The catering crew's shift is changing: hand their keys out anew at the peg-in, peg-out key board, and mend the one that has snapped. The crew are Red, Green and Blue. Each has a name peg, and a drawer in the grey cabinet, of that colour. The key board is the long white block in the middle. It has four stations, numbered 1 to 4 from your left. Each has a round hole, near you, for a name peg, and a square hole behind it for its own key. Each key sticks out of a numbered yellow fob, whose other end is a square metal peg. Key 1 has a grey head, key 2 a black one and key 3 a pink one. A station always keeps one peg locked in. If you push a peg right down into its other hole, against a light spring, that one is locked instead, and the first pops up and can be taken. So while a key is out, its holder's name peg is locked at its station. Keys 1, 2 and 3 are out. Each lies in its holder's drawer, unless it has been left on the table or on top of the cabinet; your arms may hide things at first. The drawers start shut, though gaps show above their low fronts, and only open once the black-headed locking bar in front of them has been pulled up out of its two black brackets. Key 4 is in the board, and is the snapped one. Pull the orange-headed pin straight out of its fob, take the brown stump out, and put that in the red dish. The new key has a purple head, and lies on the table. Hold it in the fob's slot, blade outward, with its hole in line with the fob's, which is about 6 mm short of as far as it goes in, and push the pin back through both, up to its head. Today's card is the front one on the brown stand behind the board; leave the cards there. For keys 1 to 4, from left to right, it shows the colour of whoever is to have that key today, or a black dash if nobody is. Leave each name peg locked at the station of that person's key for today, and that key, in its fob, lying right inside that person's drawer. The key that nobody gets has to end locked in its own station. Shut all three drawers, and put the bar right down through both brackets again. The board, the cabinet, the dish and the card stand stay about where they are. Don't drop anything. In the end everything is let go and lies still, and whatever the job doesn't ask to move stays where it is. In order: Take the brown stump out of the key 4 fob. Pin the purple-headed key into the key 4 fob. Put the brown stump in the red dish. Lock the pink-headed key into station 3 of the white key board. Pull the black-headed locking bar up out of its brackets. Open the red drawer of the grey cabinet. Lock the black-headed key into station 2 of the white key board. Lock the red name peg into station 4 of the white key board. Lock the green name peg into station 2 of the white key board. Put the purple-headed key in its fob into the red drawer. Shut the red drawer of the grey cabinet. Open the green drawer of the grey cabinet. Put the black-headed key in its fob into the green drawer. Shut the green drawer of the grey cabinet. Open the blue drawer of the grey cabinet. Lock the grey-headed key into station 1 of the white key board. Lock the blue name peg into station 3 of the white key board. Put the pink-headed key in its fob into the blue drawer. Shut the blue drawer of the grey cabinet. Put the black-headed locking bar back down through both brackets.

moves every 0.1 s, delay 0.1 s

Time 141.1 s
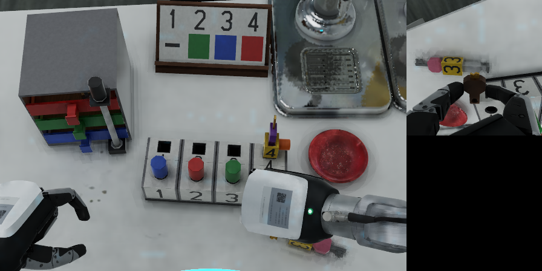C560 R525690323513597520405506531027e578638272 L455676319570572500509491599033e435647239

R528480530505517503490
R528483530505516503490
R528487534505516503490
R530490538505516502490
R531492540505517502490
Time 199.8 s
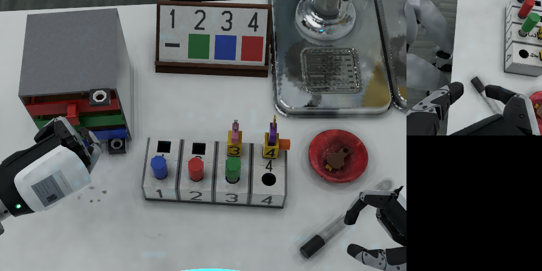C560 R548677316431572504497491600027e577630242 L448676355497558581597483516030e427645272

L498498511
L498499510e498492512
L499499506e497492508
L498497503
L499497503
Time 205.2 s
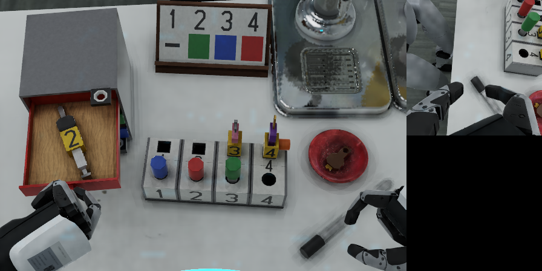C560 R548677316431572504497491600027e577630242 L450677332497558582598484515015e421629261

L502500492
L501500495
L501500496
L501500497501501500519
L501500497501501500519
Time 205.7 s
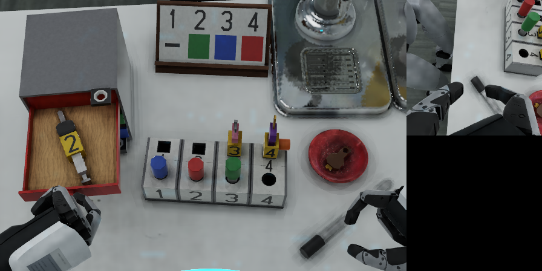C560 R548677316431572504497491600027e577630242 L450677330497558581597484515016e421629260

L501501497501500500510
L502500497501501501505
L503500497
L503500498
L502500499
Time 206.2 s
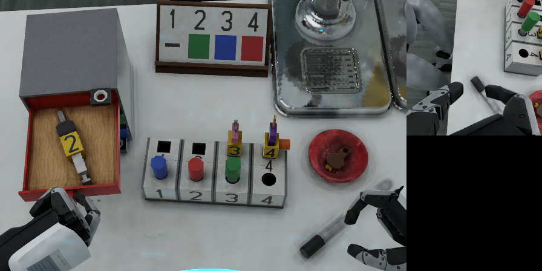C560 R548677316431572504497491600027e577630242 L450677330496557582597484516023e421629260

L502500497500501500521
L502500495500501500521
L501500496500501500512
L501499498500501500505
hold
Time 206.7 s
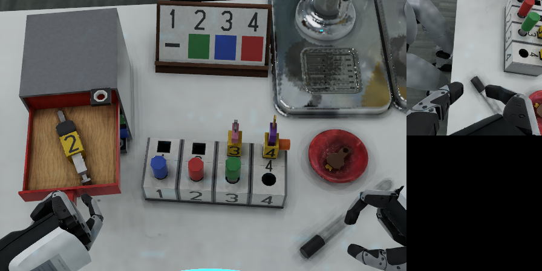C560 R548677316431572504497491600028e577630242 L450677328496557582597484515039e421629259

hold
hold
hold
L501498489
L503495479
L505492472
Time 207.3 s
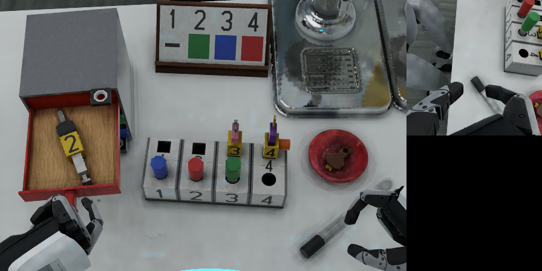C560 R548677316431572504497491600028e577630242 L450677325497558581598485515039e420627259

L506489473
L489476485502499498500
L472464497
L459456505500498497500
L455454508501496496500
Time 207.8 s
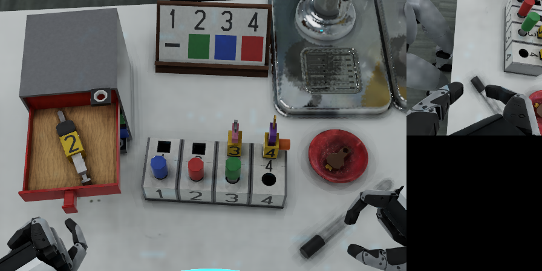C560 R549677316431572504497491600028e577630242 L446669316498560580598485513039e420617258

L455451513502495495500
L453439523506498498500
L455437534505500500500
L458454528496498498500
L477491522489494499500
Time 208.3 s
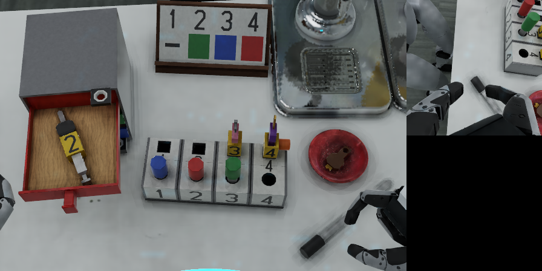C560 R549677316431572504497491600028e577630242 L429647325500557582596478516039e422611253

L494514520488491502500
L509526519489491503500
L517523520493493505500
L520522519496493506500
L520522517497493506500
